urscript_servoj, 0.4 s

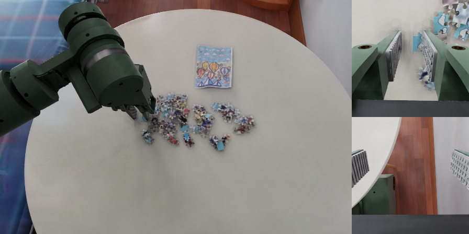R joints 123 -86 73 134 15 -146 -151, 321 -433 131, 32 1 -95, -2 -100 -2, 85. L joints -137 -112 142 -50 -20 91 -53, 545 106 18, 12 0 -99, 0 -100 0, 23. Camera 279 -48 604, 41 10 -91, 12 -99 -6
servoj([2.1469, -1.5029, 1.2775, 2.3356, 0.2657, -2.5420, -2.6308]) # right
rq_move(0) # right
servoj([-2.3923, -1.9465, 2.4753, -0.8789, -0.3425, 1.5904, -0.9235]) # left
rq_move(185) # left

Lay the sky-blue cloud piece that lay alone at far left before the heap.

servoj([-2.3831, -1.9241, 2.4736, -0.9114, -0.3448, 1.6073, -0.9179]) # left
rq_move(183) # left
